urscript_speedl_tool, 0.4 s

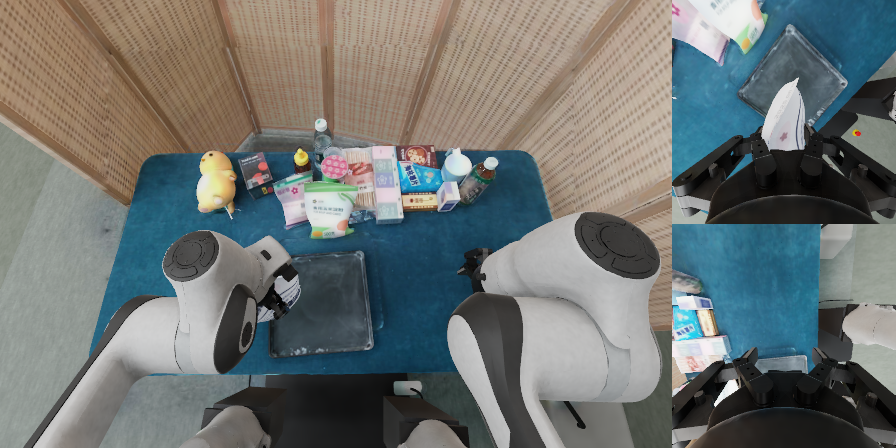R 256 576 90, 0 100 1, -5 1 -100, 85. L -136 669 104, 12 99 0, 68 -8 -73, 53. Camera 890, 1 92 39, 100 -1 0

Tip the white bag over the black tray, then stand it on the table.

speedl(in_tool([0.000, 0.000, 0.000, 0.00, 0.00, 0.00]), a=5) # right
rq_move(0) # right
speedl(in_tool([0.028, 0.012, 0.011, -0.58, 0.45, -0.01]), a=5) # left
rq_move(216) # left
